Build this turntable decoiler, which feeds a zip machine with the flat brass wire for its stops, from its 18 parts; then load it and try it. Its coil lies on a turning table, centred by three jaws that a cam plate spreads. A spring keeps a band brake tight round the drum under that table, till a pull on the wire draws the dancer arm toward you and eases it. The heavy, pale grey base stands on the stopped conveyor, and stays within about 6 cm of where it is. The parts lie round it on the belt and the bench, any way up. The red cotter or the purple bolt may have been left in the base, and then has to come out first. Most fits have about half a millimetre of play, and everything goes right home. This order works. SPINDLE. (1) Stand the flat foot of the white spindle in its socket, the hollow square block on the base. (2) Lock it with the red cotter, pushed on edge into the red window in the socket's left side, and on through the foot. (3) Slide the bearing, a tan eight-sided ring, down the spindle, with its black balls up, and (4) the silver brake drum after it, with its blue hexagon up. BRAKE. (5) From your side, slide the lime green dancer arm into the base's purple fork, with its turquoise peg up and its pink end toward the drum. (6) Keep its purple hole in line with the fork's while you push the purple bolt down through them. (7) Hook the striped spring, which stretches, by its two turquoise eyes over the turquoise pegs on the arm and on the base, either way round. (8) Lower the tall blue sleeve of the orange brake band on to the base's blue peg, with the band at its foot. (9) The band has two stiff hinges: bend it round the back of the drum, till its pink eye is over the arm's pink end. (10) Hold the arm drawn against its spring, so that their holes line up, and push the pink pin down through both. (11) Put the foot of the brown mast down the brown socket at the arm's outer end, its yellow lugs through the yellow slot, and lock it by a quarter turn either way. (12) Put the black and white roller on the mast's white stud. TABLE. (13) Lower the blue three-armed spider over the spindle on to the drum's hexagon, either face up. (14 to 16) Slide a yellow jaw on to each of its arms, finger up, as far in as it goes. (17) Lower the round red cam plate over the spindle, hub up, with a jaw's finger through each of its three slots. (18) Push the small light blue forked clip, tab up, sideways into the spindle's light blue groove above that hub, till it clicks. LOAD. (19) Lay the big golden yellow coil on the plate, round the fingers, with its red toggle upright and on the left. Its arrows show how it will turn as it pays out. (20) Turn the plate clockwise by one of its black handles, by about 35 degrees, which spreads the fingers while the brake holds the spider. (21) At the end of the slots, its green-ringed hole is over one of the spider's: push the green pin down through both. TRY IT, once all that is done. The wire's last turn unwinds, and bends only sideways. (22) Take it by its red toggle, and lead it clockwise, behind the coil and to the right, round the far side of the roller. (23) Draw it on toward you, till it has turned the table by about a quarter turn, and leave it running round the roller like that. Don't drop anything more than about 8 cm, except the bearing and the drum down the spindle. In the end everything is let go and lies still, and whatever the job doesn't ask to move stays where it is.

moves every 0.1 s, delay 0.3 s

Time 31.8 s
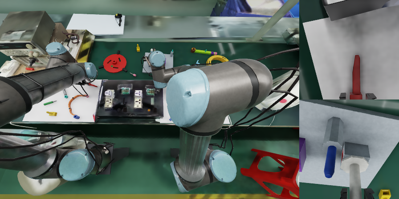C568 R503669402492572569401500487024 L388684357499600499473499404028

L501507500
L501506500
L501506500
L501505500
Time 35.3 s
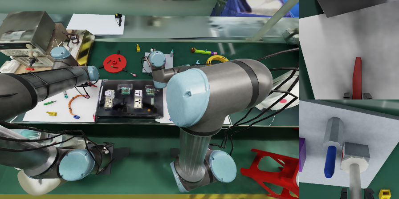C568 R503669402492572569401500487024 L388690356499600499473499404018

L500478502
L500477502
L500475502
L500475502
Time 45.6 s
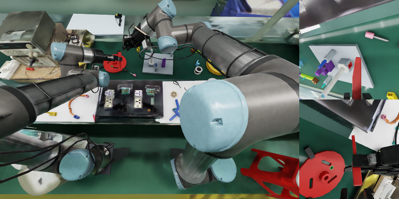C568 R462628382429571507434439456024 L455643376566562543425549544018

hold
hold
hold
hold
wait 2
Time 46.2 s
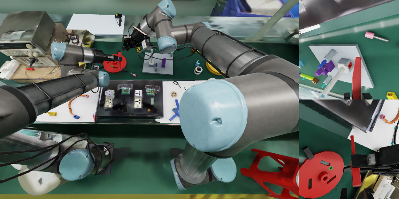C568 R462629382429570507434438456024 L455643376566562543425549544018

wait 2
R496503499501499499500
R493506498502498498500
R489509496502497498500
R488511496503497498500
R488511497502498498500
R489511497502498498500
R489511498
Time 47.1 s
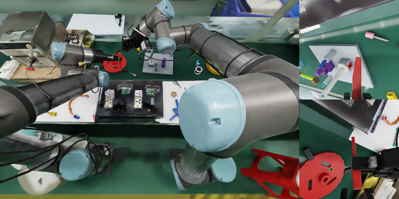C568 R461630381430571507434440455024 L455643376566562543425549544018

R490510498
R491509498
R492508499501499499500
R493508499
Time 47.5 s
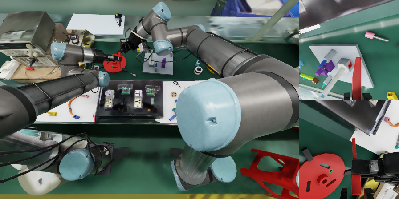C568 R458633381431572507434442453024 L455643376566562543425549544018

R493507499
R494507499
R495506499
R495505499
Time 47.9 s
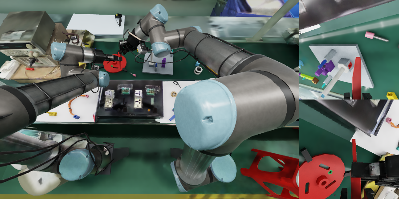C568 R456635380432573507434442452024 L455643376566562543425549544018

R496505500
R496504500
R496504500
R496504500
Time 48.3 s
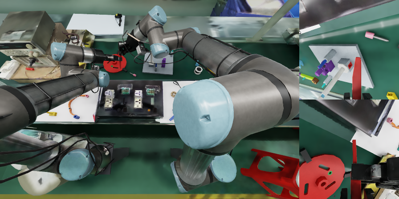C568 R455636380432573507434443452024 L455643376566562543425549544018

R496503500
R497503500
R497503501
R497503501
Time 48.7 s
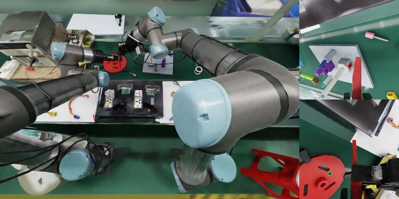C568 R454637380432573507434443452024 L455643376566562543425549544018

R497503501
R496503501
R496502501
R496502501
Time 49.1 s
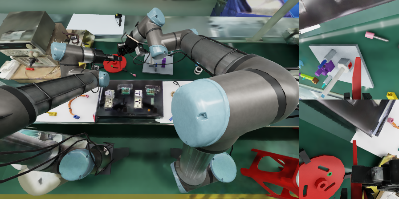C568 R453638380432573507434443452024 L455643376566562543425549544018

R497502501
R498501501501500500476
R499500501501500500476
R499500500501500500476
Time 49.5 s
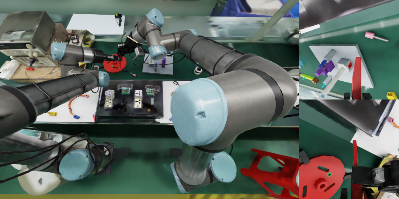C568 R453639380432573507434443452024 L455643376566562543425549544018

hold
R500500500500500500486
R500500500500500500486
R500500500500500500486
